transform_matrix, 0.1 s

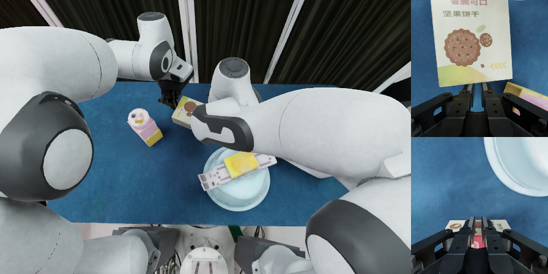R 466 10 112, 4 9 -100, -96 29 -1, 10. L 519 172 121, -22 -9 -97, -92 35 18, 10. Camera 110 8 858, 36 4 -93, 10 -99 -1
right matrix: -0.292 -0.956 0.039 0.466 -0.951 0.294 0.091 0.010 -0.098 -0.010 -0.995 0.112; gripper: 0.010
left matrix: -0.329 -0.918 -0.223 0.519 -0.931 0.355 -0.087 0.172 0.159 0.179 -0.971 0.121; gripper: 0.010

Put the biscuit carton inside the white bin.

right matrix: -0.300 -0.953 0.040 0.464 -0.944 0.302 0.131 0.025 -0.137 0.001 -0.991 0.150
left matrix: -0.298 -0.919 -0.258 0.508 -0.932 0.338 -0.129 0.146 0.206 0.202 -0.957 0.150
